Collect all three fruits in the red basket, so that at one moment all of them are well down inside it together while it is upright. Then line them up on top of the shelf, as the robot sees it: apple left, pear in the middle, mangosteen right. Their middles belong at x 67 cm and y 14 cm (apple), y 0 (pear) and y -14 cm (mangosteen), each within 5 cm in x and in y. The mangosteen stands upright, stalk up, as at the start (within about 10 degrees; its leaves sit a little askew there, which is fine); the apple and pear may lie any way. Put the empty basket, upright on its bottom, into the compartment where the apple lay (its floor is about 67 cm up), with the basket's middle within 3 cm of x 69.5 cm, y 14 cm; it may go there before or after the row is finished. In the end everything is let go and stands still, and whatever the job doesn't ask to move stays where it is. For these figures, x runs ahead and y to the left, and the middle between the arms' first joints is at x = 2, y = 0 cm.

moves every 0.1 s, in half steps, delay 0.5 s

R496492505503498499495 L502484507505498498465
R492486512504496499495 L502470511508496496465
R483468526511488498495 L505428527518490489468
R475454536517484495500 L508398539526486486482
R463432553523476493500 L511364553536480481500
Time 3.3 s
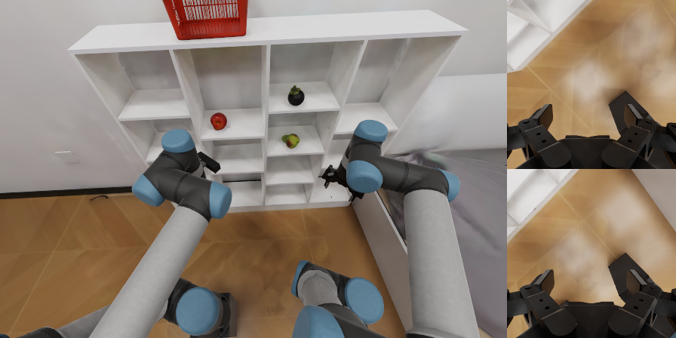C551 R576666349499600497578499437085 L450663343501600500578500438085

R455420563528472493500 L512354557538478482500
R450412570532468492500 L511344559541478480500
R448410571533468490500 L511344559541478480500
R448410571532468492500 L509344558541478478500
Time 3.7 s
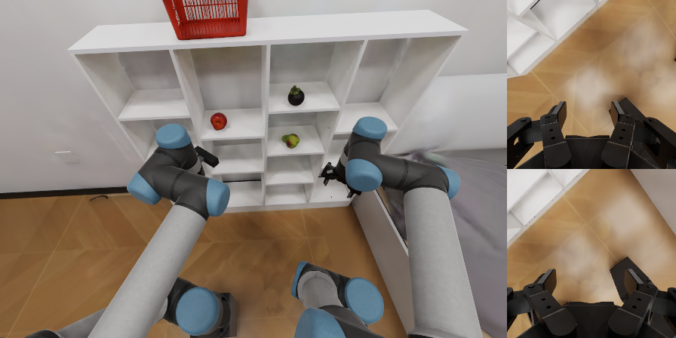C551 R573661353500600503581502442080 L452652347506599510581501442050

R447410573530466492500 L509346558541478478500
R450410571530466492500 L511346559541480480500
R448410571531468490500 L511346559540480482500
R448410571532468492500 L514344556538482483500
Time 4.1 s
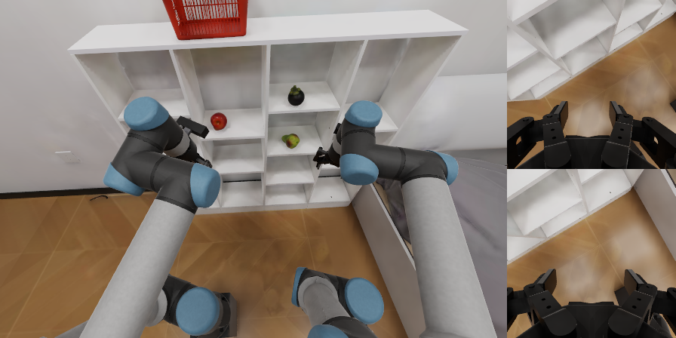C551 R564643367503597526592507461080 L454621360516590540589504455050

R448410571532468492500 L516344552537484485500
R448410571530468492500 L519344549536486487500
R448412569530468492500 L518344546537486490500
R456426561526472492500 L519342543535488491500
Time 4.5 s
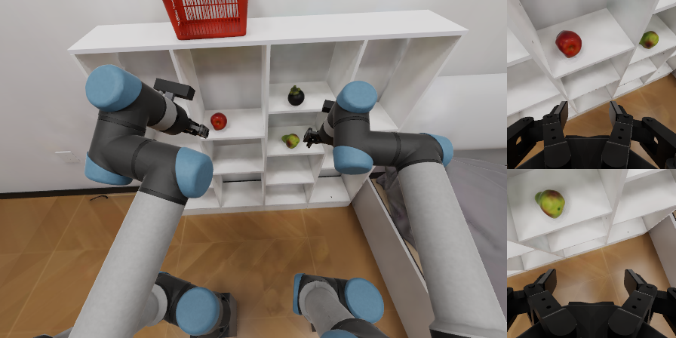C551 R556628378502590543598508480080 L456596369519577561594503467050

R463438551523476493500 L522342541534490493500
R474460533514486496500 L522342540534490493500
R482474521510490497500 L522344540534490495500
R490492509 L522342540534490495500
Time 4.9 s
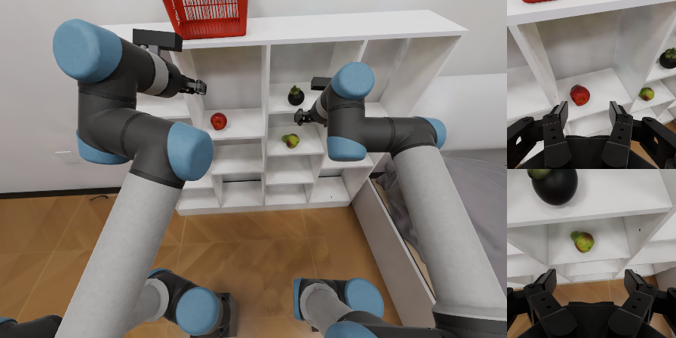C551 R546611391496580560600504501080 L459566378518558580597501477050

R496498505 L522342540534490495500
L521354537534490495500
L520366534529492495500
L517406525520494496500
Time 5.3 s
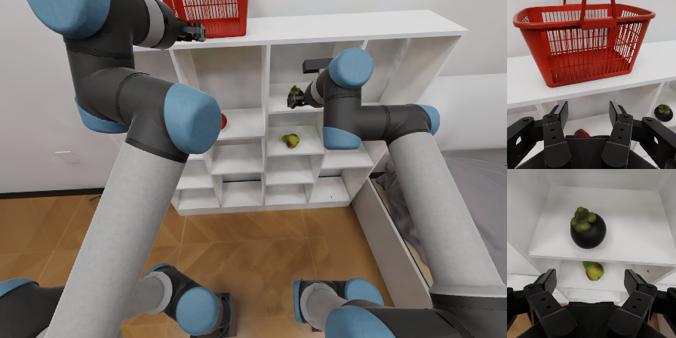C551 R541601399491572569599500513080 L463532386514535593599501485050

L513438517513496498500
L506476508506498500500
L502492505
L501504503
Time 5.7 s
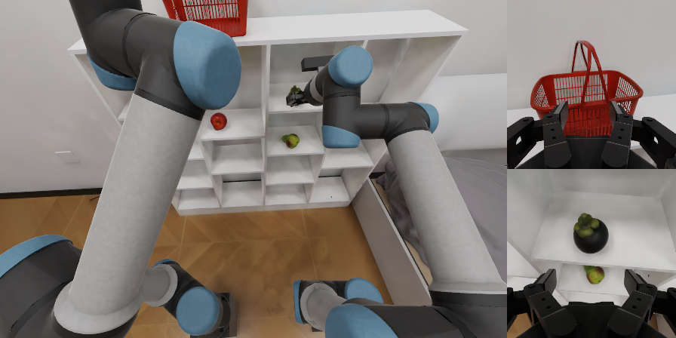C551 R541601399491572569599500514080 L466506392509515598600500491050

L501504503
hold
hold
R498504512 L504502514500496500490
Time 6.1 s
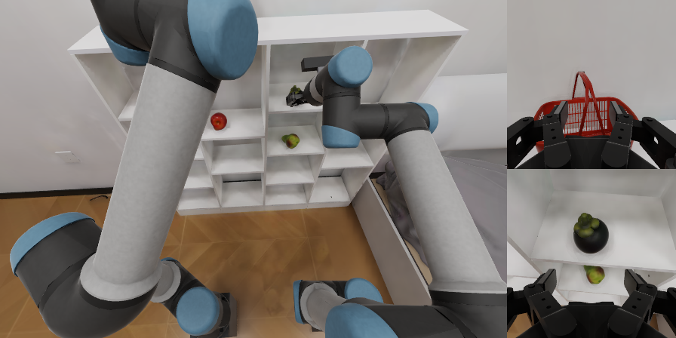C551 R541601399491572569599500514080 L467500394508510599600500492050

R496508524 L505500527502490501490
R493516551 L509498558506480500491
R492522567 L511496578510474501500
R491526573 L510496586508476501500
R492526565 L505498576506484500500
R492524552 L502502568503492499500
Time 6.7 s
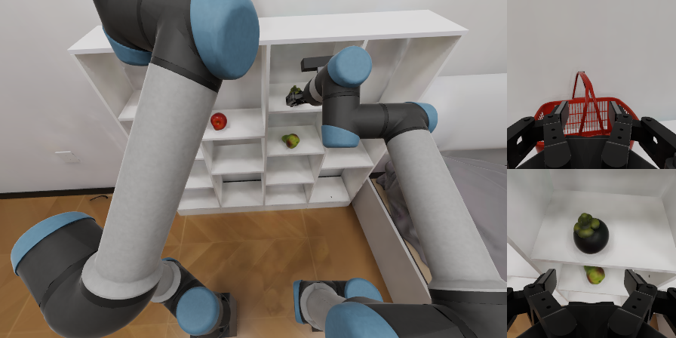C551 R540602401491572569599500514080 L468500396506510599600500494040

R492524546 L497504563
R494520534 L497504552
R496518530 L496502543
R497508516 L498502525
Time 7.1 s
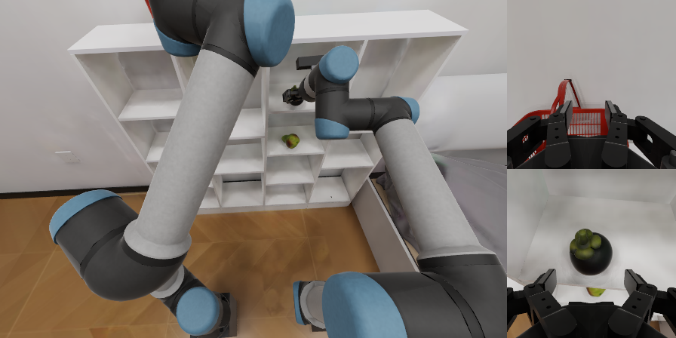C551 R539606413491572569599500514080 L469499410492505600600500508040

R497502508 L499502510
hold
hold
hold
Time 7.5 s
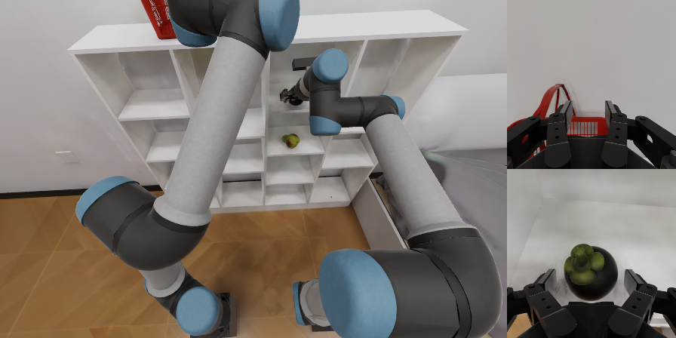C551 R538611420491572569599500514080 L469499420490504599600500510040

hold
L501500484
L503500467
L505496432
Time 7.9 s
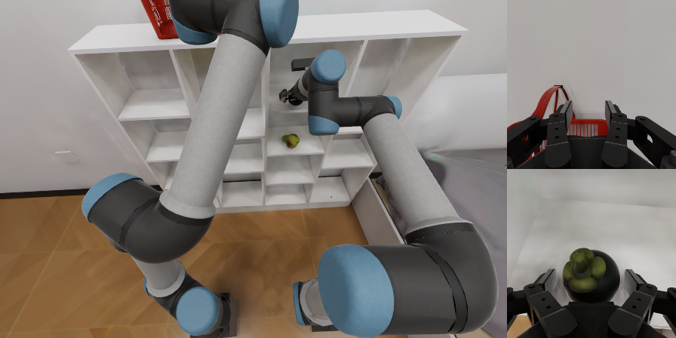C551 R538611421491572569599500514080 L469500421490504599600500510040

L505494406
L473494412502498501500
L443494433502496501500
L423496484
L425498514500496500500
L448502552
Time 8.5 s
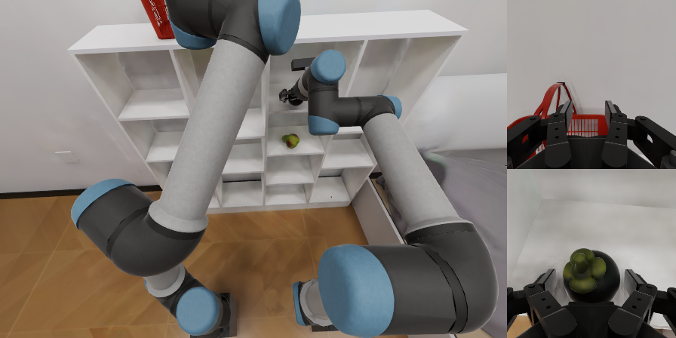C551 R538611421491572569599500514080 L469499411490504599599500510040

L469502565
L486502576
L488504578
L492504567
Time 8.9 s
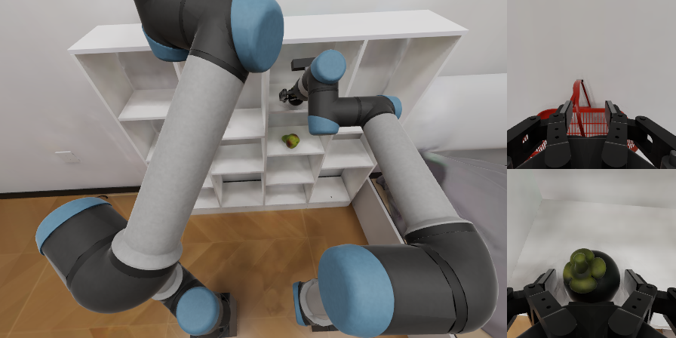C551 R538611421491572569599500514080 L457499406488504599599501512040

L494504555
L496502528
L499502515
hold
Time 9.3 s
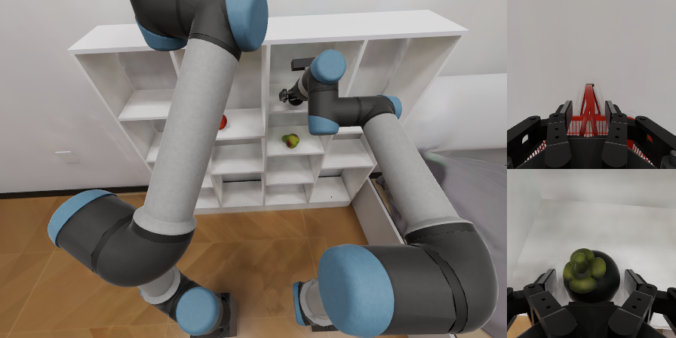C551 R538611421491572569599500514080 L453499419487503599599501513040

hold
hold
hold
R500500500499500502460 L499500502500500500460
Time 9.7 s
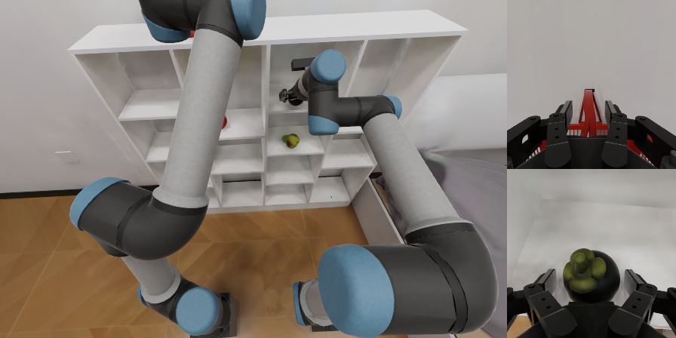C551 R538611421491572569599500514080 L453499424487504599599501513040

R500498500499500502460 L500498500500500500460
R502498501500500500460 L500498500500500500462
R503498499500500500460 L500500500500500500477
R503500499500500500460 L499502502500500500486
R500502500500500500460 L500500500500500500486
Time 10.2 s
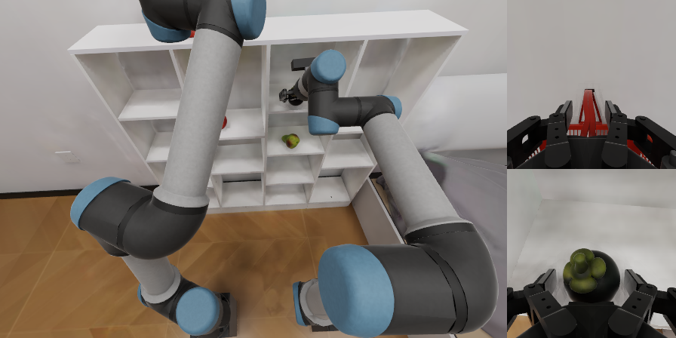C551 R538611421491572569599500514079 L453499424487504599599501513038

R503502499500500500460 L500494494500500500486
R502500494 L501488485
R503496491 L504480463500504500490
R503494486 L505472444500506500490
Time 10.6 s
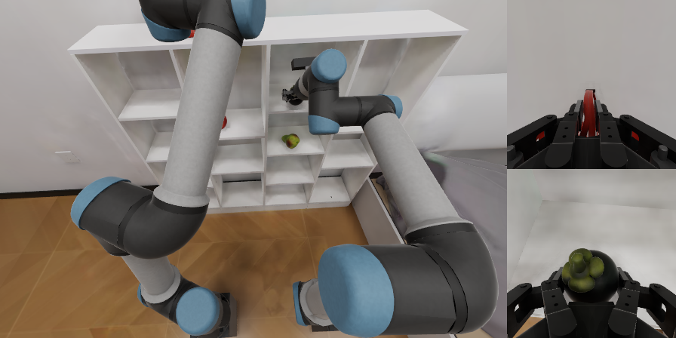C551 R538610421490572569599500514055 L453499424487503599599501513014

R504492482 L508474410501516498490
R504488476 L510480391501522498490
R507488468 L515486365501530498490
R506490464 L516484357502532501490
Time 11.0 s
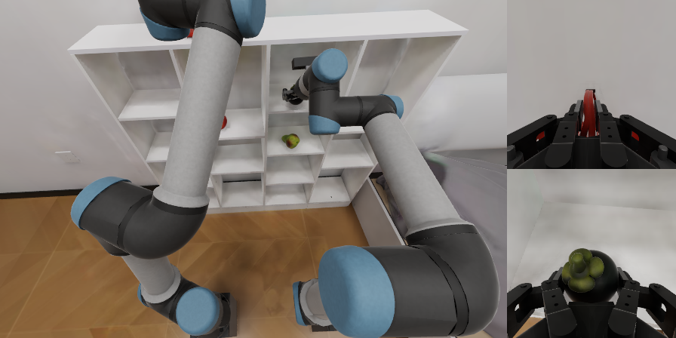C551 R538609420490571569599500514055 L453498422487504599599501513014

R509492456500496500490 L515490347502536501490
R507494449500494500490 L514494344502538501490
R506496441500490500490 L513516354501538498490
R502498439497490501490 L513532367501536498490
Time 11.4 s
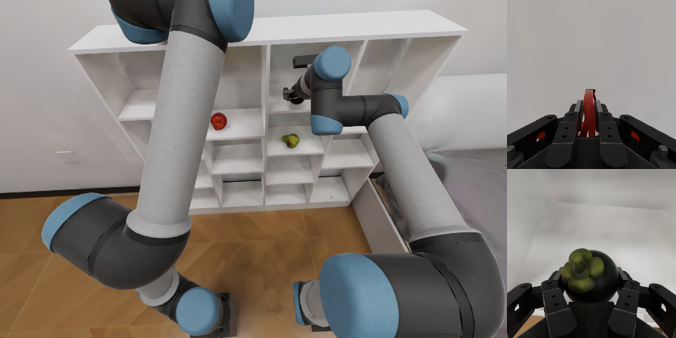C551 R538606416490571569599500514055 L454494404500504600600500500014

R497502435497488501490 L508564391501530498490
R491504435498488499490 L505582406500528500490
R480508436498488499490 L500618439500522500490
R474510440498486499490 L498636457500520500490
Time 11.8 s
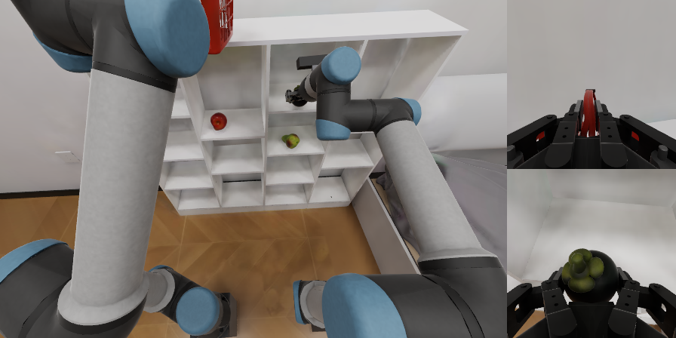C551 R539604407488571569599500517055 L457494377523504597597501477014

R464516445498486499490 L496654480503516499490
R458520449498484499490 L496654488503514499490
R450524455498486499490 L496656494502514501490
R449526459498484499490 L496656494500512500490
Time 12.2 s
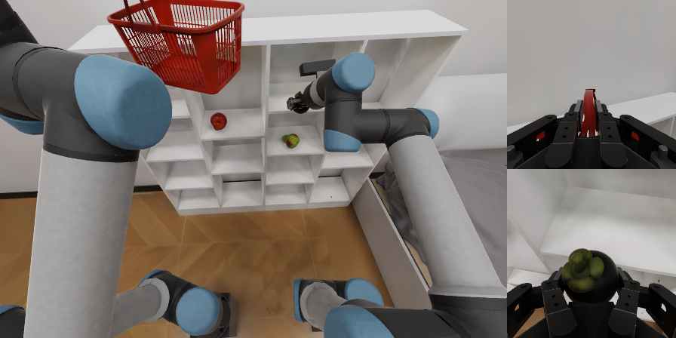C551 R537603396483571568597500525055 L459509360541504591591500459014

R445528462498484499490 L496656494500512500490
R447528463498484499490 L498656495500512500490
R445528464500486500490 L496656494500514500490
R445528464500486500490 L496658494500514500490
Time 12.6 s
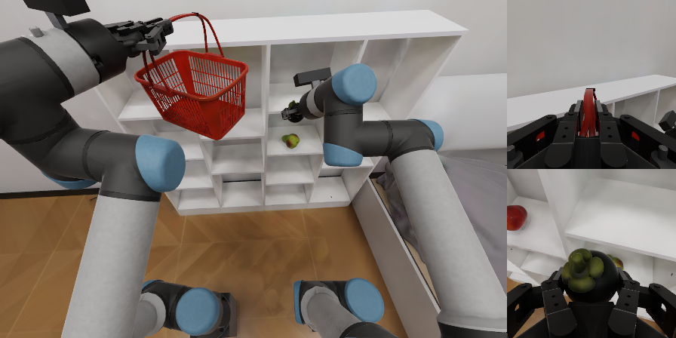C551 R530605386476571566594500533055 L459538358549504587587500451014

R445528464500486500490 L497660497500512500490
R445528464498484499490 L497660497500512500490
R445528462498484499490 L497648497500512500490
R445528462498484499490 L496640499500512500490
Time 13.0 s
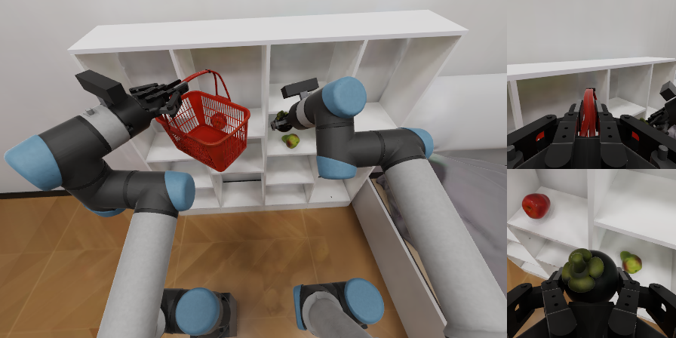C551 R519609379470571563590500543055 L458571357557504582582500443015

R445530462498486499490 L498612499500508500490
R445530464498486499490 L498594499500506500490
R445530464498486499490 L499560497
R447530465498486499490 L498542499500504500490
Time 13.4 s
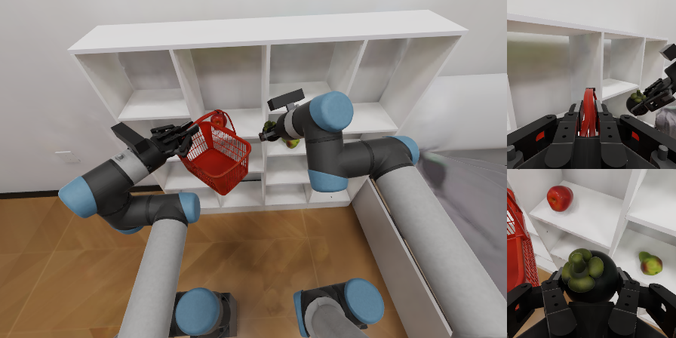C551 R510613373465571560586500551055 L457596357563504578578500437015

R447530465498486499490 L500518500
R446530466498486499490 L500508500
R446530466498486499490
R446532466498486499490
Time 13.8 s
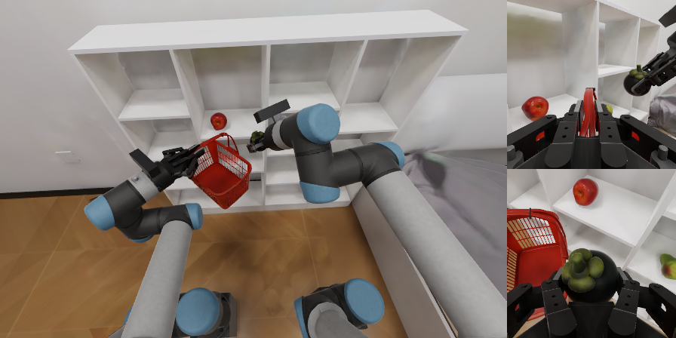C551 R500617366459572557581500558055 L457614357566504575575500434015

R452530468498486499490
R455530472498488499490
R462526476498490499490
R466524477498492499490
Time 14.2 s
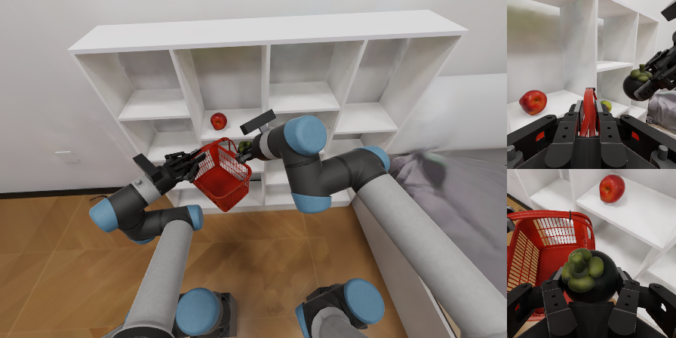C551 R490620359454572553576500566055 L457616357567504574574500433015

R474520483498492499490
R479518486498494499490
R486516493
R489516494
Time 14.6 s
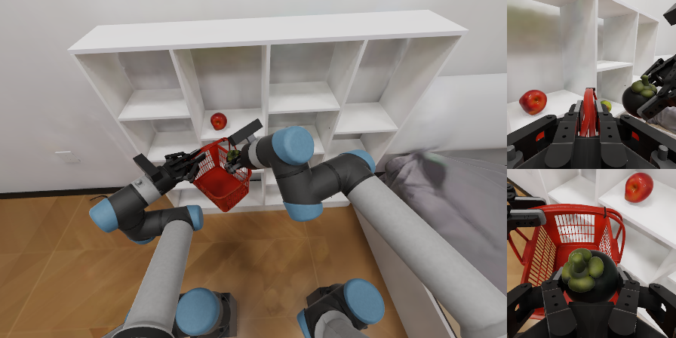C551 R481624354450571549570500571055 L457616357567504574574500433015

R494514498
R498512499
R500510500
R500510500
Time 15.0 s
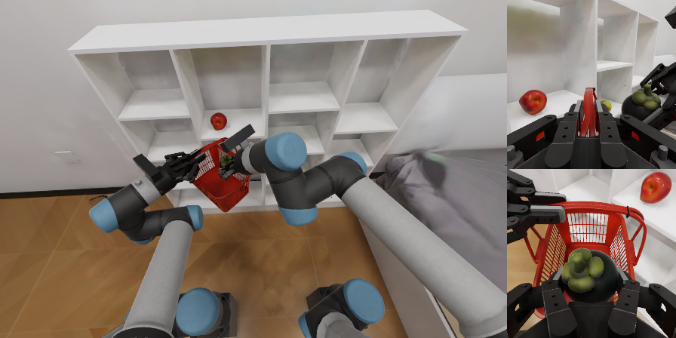C551 R477625351448571547567500574055 L457616357567504574574500433015

R500510500
R500506500
R500506500
R500506500
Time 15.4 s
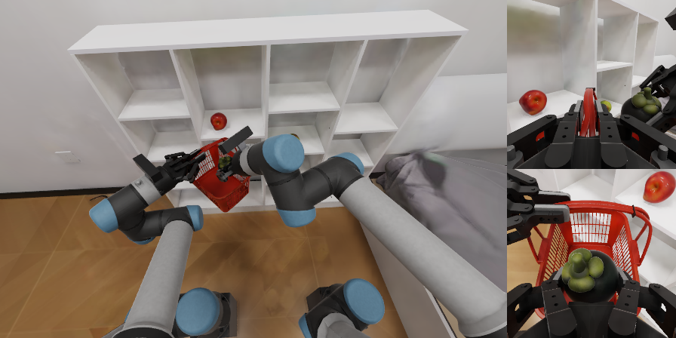C551 R477626351448571547567500574055 L457616357567504574574500433015

R500506500
R500506500
hold
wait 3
R495512509502494494490
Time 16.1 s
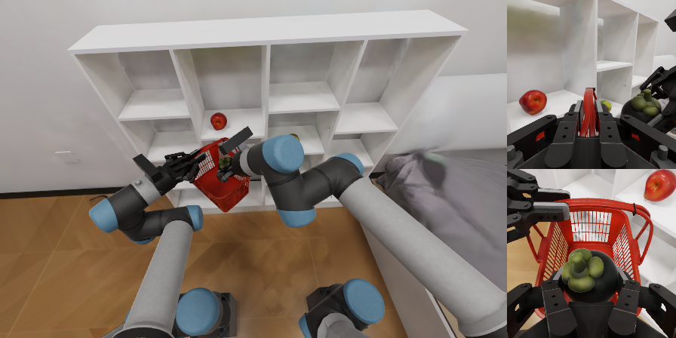C551 R477627350448572547567500574055 L457616357567504574574500433015

R488522517505490491490
R476548534508482482490
R468564542510476476490
R464584543510478476490
R464586536508482482490
R464590530506492489490
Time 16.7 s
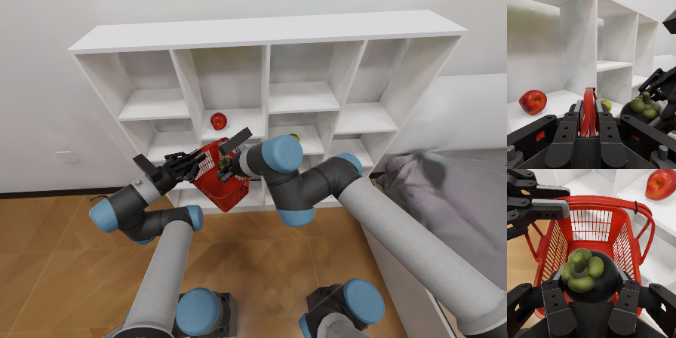C551 R476629352449573546565497576055 L457616357567504574574500433015

R464592525502496494490
R462586523498502499490
R462578525497504503490
R467560522497506503490
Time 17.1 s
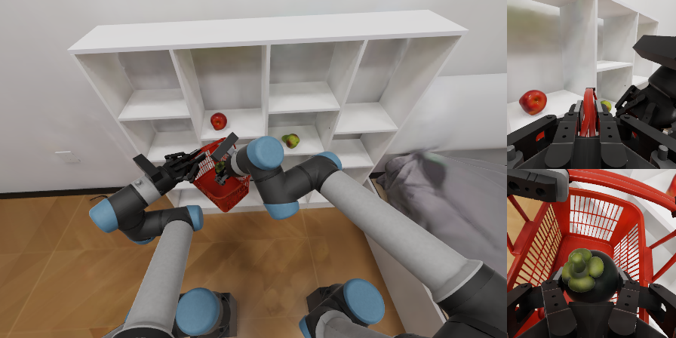C551 R470643359454577544554485583055 L457616357567504574574500433015

R472546520496506505490
R474532519496506505490
R473524522495508507490
R470516526495510509490
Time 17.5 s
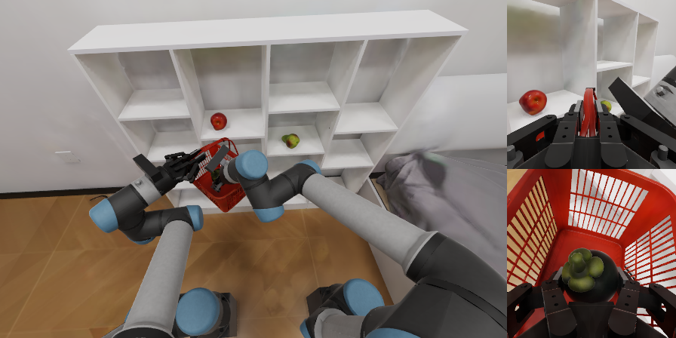C551 R463659364455578544553484583055 L457616357567504574574500433015

R469510529494512511490
R469502529494514511490
R469500527494514511490
R476498521495512509490
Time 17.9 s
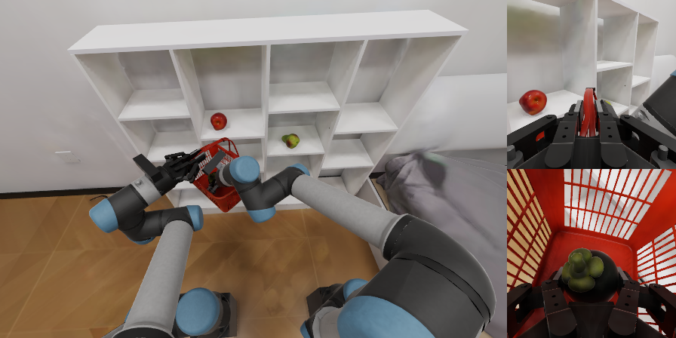C551 R458666367454577544557488581055 L457616357567504574574500433015

R481498517495510509490
R490500509496506505490
R496500505
R499502502500500500514
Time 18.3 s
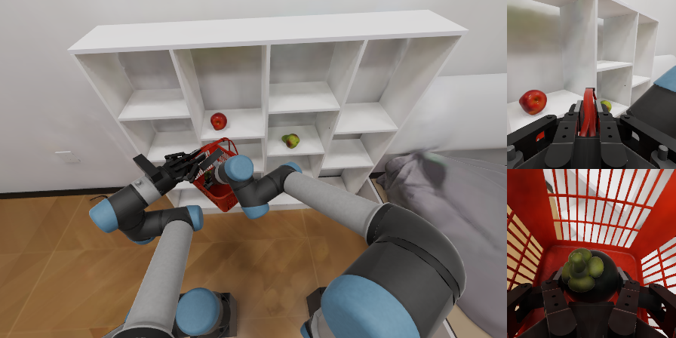C551 R452668372453576545565495576055 L457616357567504574574500433015

R499504502500500500513
R499502502500500500513
R499502502498500499510
hold
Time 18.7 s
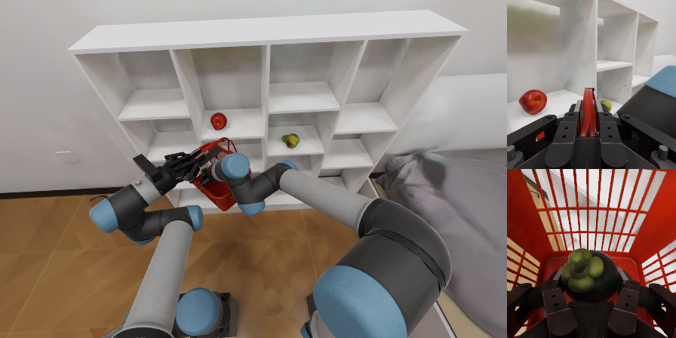C551 R451667374452575545568499574055 L457616357567504574574500433015

hold
hold
hold
R508498494504494495500
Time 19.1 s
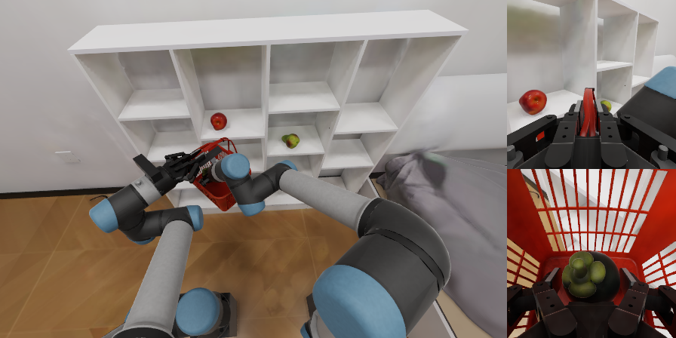C551 R451668374452575545568499574068 L457616357567504574574500433015

R517498489505490491500
R529496476511482487500
R538492471512480483500
R545480463514478484500
R544468465512478485500
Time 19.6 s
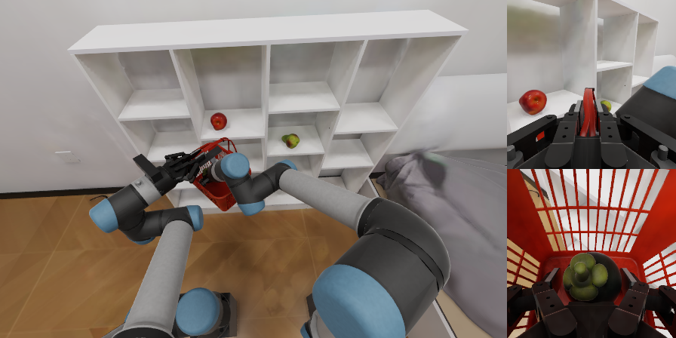C551 R451668374452576545567498574068 L457616357567504574574500433015

R543450466510482489500
R541440468510484489500
R538426471509488493500
R535420472508490494500
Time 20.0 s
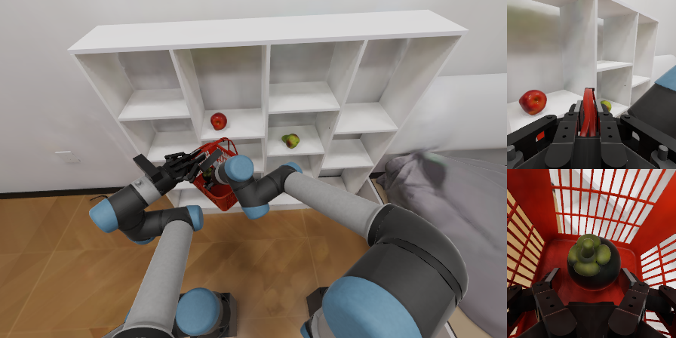C551 R457667369454577544557487581068 L457616357567504574574500433015

R538398471504496499500
R543382468
R551368458497508508500
R554366449494516513500
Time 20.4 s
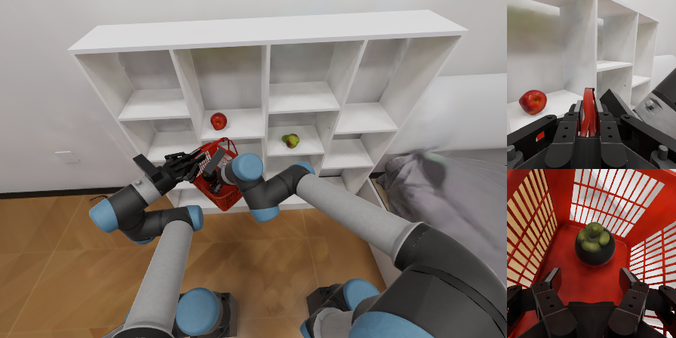C551 R464657363455578544546478586068 L457616357567504574574500433015

R554388455490522516500
R553412470490522516500
R563454513489524513500
R577478546490528511500
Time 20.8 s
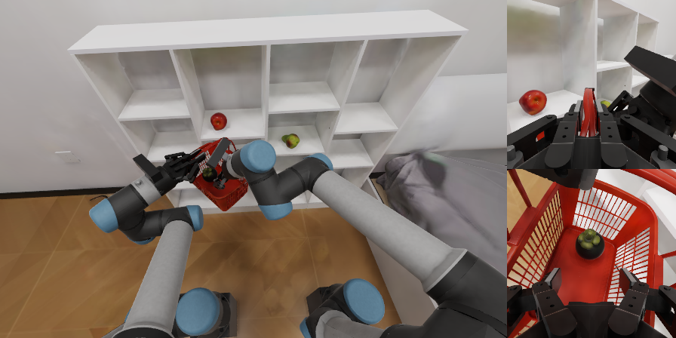C551 R472635356454577544547479586068 L457616357567504574574500433015

R596512584490530509514
R604528596493532508514
R611548600494528506513
R611556594494526504500
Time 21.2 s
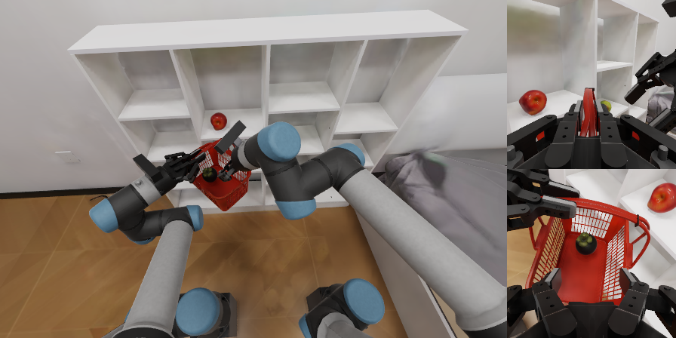C551 R481622351453576545559488580068 L457616357567504574574500433015

R613568588497520503500
R615574584497520501500
R616576581497518501500
R616576581497516501500
